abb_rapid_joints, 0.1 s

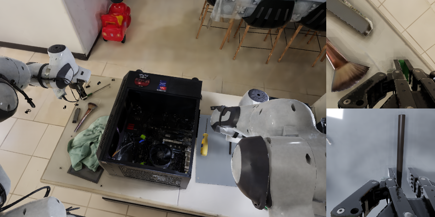R joints 17 25 -15 -130 13 154 -11, 530 -302 22, 0 0 -100, 0 100 0, 26. L joints 36 41 -22 -104 22 141 42, 621 477 14, 0 0 -100, 68 74 0, 11. Camera 56 -62 966, 51 10 -85, 19 -98 0
T_ROB_R: MoveAbsJ [17.1,24.7,-14.9,-130.5,13.3,153.8,-10.8], vmax, fine, tool0;
T_ROB_R: g_MoveTo 25.7;
T_ROB_L: MoveAbsJ [35.7,41.2,-21.6,-104.3,22.1,140.9,41.8], vmax, fine, tool0;
T_ROB_L: g_MoveTo 11.4;

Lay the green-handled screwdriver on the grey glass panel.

T_ROB_R: MoveAbsJ [17.4,24.0,-15.2,-130.6,12.9,153.2,-10.4], vmax, fine, tool0;
T_ROB_L: MoveAbsJ [35.9,40.2,-21.9,-104.8,21.7,140.2,41.9], vmax, fine, tool0;
T_ROB_L: g_MoveTo 0.0;
